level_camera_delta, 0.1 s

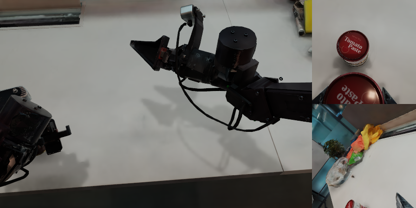R -22 393 405, -88 6 47, 36 73 58, 87. L -247 487 249, -19 78 60, 95 -1 31, 52. Camera 609, 0 83 56, 100 0 0

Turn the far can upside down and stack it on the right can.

R500500500500500500501 L494498501501498503488
